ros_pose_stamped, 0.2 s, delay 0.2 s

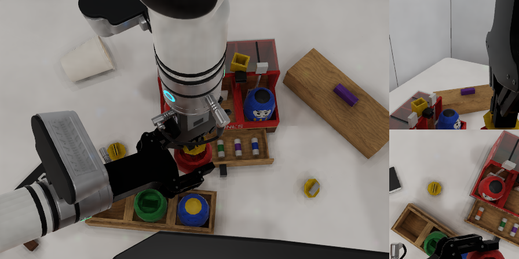R 293 7 242, 0 0 -100, 42 -91 0, 5. L 291 8 193, 38 -81 -44, -90 -43 0, 52. Camera 105 21 764, 36 -3 -93, -8 -100 0
right_pose: {position: {x: 0.2927, y: 0.0069, z: 0.2420}, orientation: {x: 0.976, y: 0.216, z: 0.000, w: 0.001}}
right_gripper: {position: 0.0054}
left_pose: {position: {x: 0.2914, y: 0.0079, z: 0.1931}, orientation: {x: 0.715, y: -0.454, z: 0.449, w: 0.285}}
left_gripper: {position: 0.0518}

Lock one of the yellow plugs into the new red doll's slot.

right_pose: {position: {x: 0.2929, y: 0.0074, z: 0.2323}, orientation: {x: 0.976, y: 0.216, z: 0.000, w: 0.001}}
right_gripper: {position: 0.0000}
left_pose: {position: {x: 0.2920, y: 0.0082, z: 0.1925}, orientation: {x: 0.716, y: -0.453, z: 0.448, w: 0.284}}
left_gripper: {position: 0.0105}
